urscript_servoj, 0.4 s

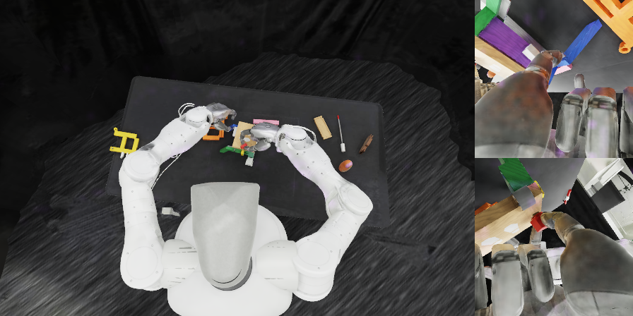R joints 51 -37 23 74 -97 12 26, 454 -39 131, -28 64 -71, -89 -45 -5, 8, tips -39 -87 193, -39 -101 194, -24 -78 98, -3 -82 92, 18 -87 80. L joints 84 -19 -29 54 -70 1 6, 577 21 80, -5 -34 -94, 97 -24 4, 36, tips -46 71 198, -46 116 198, -25 75 101, -5 78 96, 15 80 86. Camera 42 -27 1288, 30 1 -96, 2 -100 -1
servoj([0.8826, -0.6495, 0.3957, 1.2986, -1.7010, 0.2115, 0.4528]) # right
rq_move(234) # right
set_thumb([-0.039, -0.087, 0.193]) # right
set_index([-0.039, -0.101, 0.194]) # right
set_middle([-0.024, -0.078, 0.098]) # right
set_ring([-0.003, -0.082, 0.092]) # right
set_little([0.018, -0.087, 0.080]) # right
servoj([1.4578, -0.3280, -0.5131, 0.9422, -1.2202, 0.0091, 0.1126]) # left
rq_move(159) # left
set_thumb([-0.046, 0.071, 0.198]) # left
set_index([-0.046, 0.116, 0.198]) # left
set_middle([-0.025, 0.075, 0.101]) # left
set_ring([-0.005, 0.078, 0.096]) # left
set_little([0.015, 0.080, 0.086]) # left

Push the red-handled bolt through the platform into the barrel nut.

rq_move(255) # right
set_thumb([-0.039, -0.087, 0.194]) # right
servoj([1.4179, -0.2890, -0.5129, 0.8706, -1.2152, 0.0140, 0.1391]) # left
rq_move(161) # left
set_index([-0.046, 0.117, 0.198]) # left
set_little([0.015, 0.081, 0.086]) # left
